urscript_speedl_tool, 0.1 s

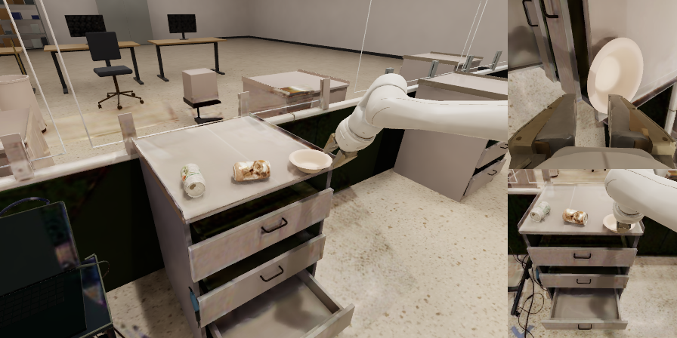R 242 389 744, -25 82 51, -36 -57 74, 33. Camera 1244, 0 50 86, 100 0 0

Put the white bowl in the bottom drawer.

speedl(in_tool([0.008, -0.001, 0.025, 0.00, 0.00, 0.00]), a=5)
rq_move(205)
